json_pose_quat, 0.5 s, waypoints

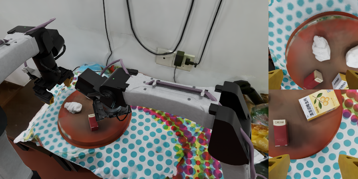R 261 77 160, 43 12 -89, 31 -95 2, 63. L 331 285 176, 5 6 -100, 91 -42 2, 81. Camera -97 -6 674, 66 1 -75, 1 -100 0
{"right": {"position": [0.261, 0.077, 0.160], "rotation": [0.026, -0.961, -0.154, -0.230], "gripper": 0.063}, "left": {"position": [0.331, 0.285, 0.176], "rotation": [0.013, -0.841, -0.540, -0.038], "gripper": 0.081}}

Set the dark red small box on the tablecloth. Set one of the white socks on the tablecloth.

{"right": {"position": [0.265, 0.159, 0.115], "rotation": [0.040, -0.952, -0.176, -0.249], "gripper": 0.062}, "left": {"position": [0.344, 0.268, 0.125], "rotation": [0.007, -0.772, -0.636, 0.006], "gripper": 0.080}}
